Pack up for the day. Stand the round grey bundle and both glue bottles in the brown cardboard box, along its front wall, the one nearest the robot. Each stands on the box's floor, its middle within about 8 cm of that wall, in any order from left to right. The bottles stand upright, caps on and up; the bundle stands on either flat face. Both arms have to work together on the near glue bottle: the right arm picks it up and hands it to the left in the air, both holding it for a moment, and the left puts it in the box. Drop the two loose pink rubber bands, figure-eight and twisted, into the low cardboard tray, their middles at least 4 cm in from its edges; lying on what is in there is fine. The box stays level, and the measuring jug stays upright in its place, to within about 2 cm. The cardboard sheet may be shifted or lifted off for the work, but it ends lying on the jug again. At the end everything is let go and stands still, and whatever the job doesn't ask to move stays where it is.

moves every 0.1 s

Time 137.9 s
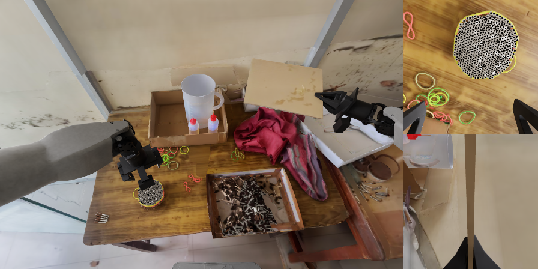C556 R592621368414500550500400500004e665580243 L449666318504600496411502454089e370576252 E500557

L498503493502511501500
L500500496501506500500
L499500496501506501500e499505494
L499501495502508501500e499505493
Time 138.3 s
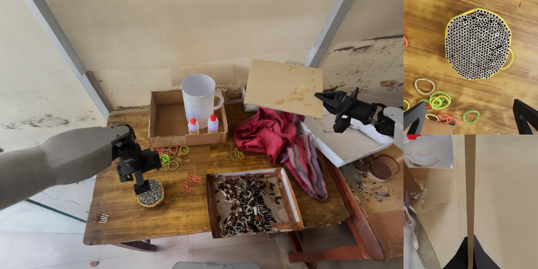C556 R592621368414500550500400500004e665580243 L449666317502600499406502465089e369577250 E500557

L498505490501509502500
L497506489500509502500
L501501495501506500500
L502499499
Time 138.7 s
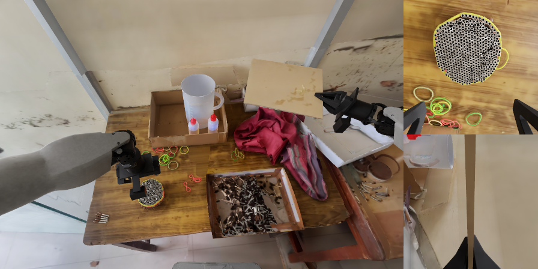C556 R592621368414500550500400500004e665580243 L447668315500600500403500474089e369578249 E500557

L502498499
L502498499
L502499499
L502499500
L501498500
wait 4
L500510503
L501520505499499501500
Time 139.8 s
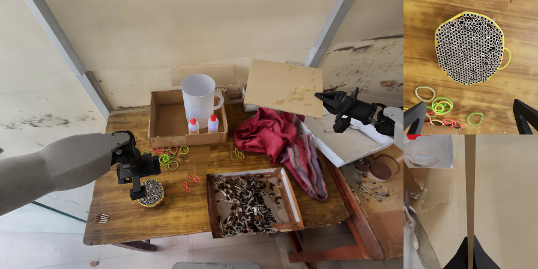C556 R592621368414500550500400500004e665580243 L448669315501600500403501474089e369578249 E500557

L499531507
L503536506
L502530504e510519503
L501529501e509519500
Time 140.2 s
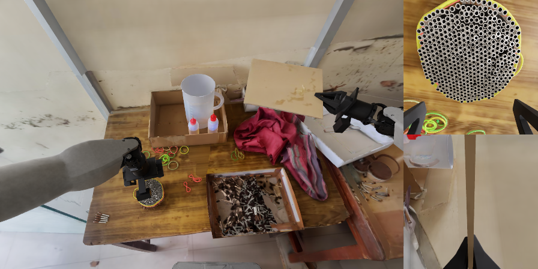C556 R592621368414500550500400500004e665580243 L448682318500600500404499474089e373584252 E500557

L501535496
L501526489
L505514481
L507503482
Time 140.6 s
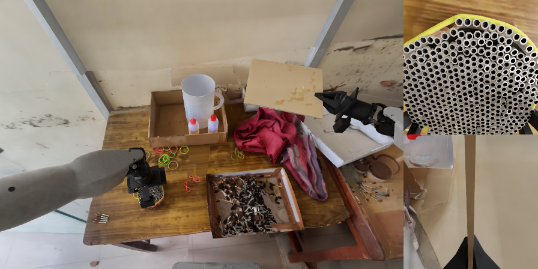C556 R592621368414500550500400500004e665580243 L449691313499600498403499474089e374589251 E500557

L504499486
L501499493
L499499498
L499499500500499501471
